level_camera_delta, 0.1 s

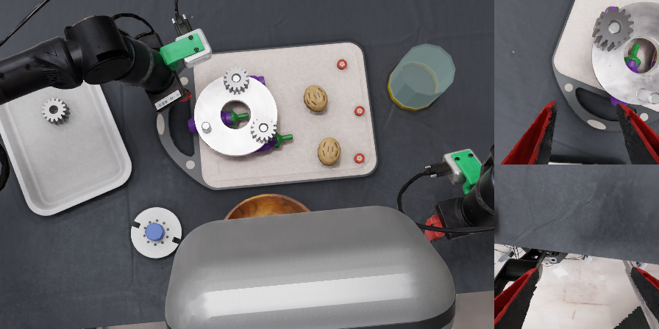R 310 883 56, 2 98 -21, 97 3 24, 91. L -111 933 297, 31 94 14, 43 -1 -90, 56. Camera 1038, 0 99 17, 100 0 0

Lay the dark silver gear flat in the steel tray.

L568483508500507500503
